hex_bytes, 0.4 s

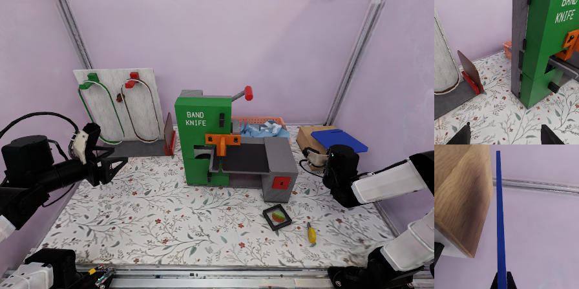R 430 496 552, 51 13 85, -5 -98 18, 5. L -286 395 427, 59 26 76, 79 1 -62, 67. Camera 647, -1 64 77, 100 1 0

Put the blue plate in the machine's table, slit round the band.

80180880980580A809FFF8008008008008008004DA
